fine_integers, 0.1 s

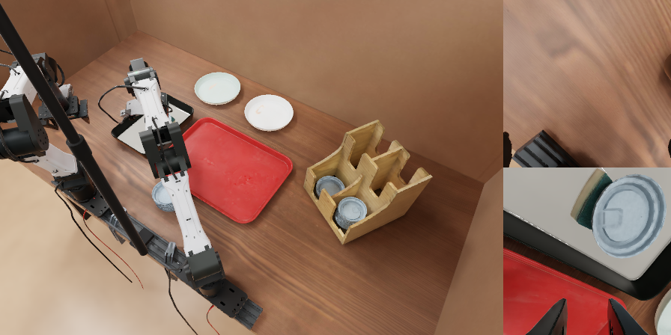R 324 200 121, 26 18 -95, 75 58 32, 26. L 133 411 144, 9 11 -99, 76 -64 0, 95. Camera -165 -501 965, 48 33 -81, 57 -82 0
32380,20040,12087,13082,26457,4187,2620,13308,41085,14441,-27848,-12932,-1989,9481

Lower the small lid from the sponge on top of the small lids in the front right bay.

32008,20957,11408,12580,26900,4315,2442,13310,41085,14439,-27848,-12932,-1991,9540
